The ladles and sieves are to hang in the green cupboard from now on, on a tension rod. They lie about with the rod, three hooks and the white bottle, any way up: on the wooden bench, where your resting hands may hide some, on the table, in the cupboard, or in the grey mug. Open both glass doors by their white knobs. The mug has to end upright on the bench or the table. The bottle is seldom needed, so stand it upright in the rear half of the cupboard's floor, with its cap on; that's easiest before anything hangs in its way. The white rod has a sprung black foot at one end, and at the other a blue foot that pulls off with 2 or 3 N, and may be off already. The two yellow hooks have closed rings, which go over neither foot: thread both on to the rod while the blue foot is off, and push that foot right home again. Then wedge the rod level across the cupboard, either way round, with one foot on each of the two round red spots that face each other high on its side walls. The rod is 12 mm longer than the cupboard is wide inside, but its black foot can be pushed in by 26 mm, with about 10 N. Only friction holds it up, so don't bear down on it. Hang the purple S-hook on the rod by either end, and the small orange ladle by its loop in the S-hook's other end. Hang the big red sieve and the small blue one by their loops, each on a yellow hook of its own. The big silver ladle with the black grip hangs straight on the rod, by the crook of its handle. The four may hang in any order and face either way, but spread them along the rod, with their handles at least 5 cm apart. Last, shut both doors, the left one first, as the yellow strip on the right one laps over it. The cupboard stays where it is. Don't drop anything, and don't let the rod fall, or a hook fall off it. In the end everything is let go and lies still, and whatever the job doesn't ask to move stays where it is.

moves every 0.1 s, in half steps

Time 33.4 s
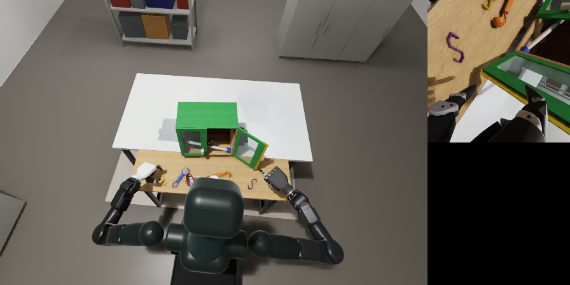C561 R575773352461567564446428544067e632755259 L432802364556582507519478596046e383778280

R460514459527482490507e500494474 L493520509493512535500
R465516463527484486508 L493524509493512535500
R465514465527484488506 L495524509493510535500
R461514469527484492508e495512486 L497526508493510535500
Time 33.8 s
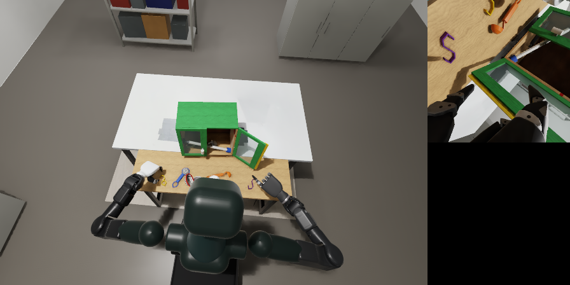C561 R568775346460556572434427520075e631757256 L430808364534594499530490595046e381775287

R461514473529484491506e495510492 L501524506493512533500
R462512475531484487507 L503520506494510527500
R462510479531484489506 L503516506496508522500
R456512484532484493500 L505508506499504512500
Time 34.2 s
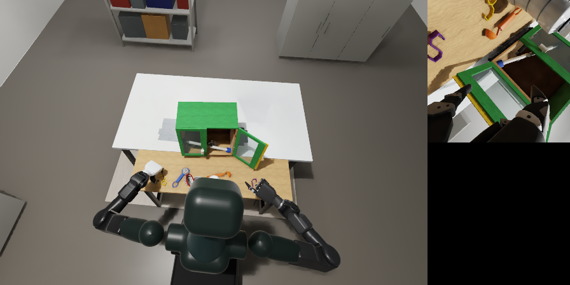C561 R562777342456545577426433497080e630760255 L429813365517598493537500593046e382774293

R457512488532484493500e485538507 L504500504e510512505
R453512494532486493500e483536516 Le508512499
R454508498533484491500
R450506500533484491500
